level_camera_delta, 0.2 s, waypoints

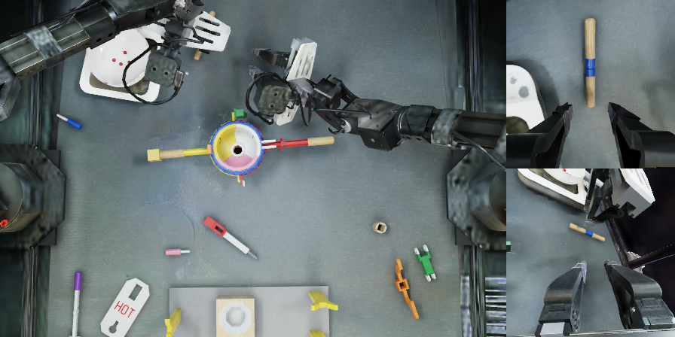R 6 775 249, -73 41 55, 24 -59 77, 23. L -106 794 291, 0 100 0, 94 0 -33, 34. Camera 849, 0 100 7, 100 0 0

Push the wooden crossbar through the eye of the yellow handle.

R500499499500500500499 L500523499500500500501
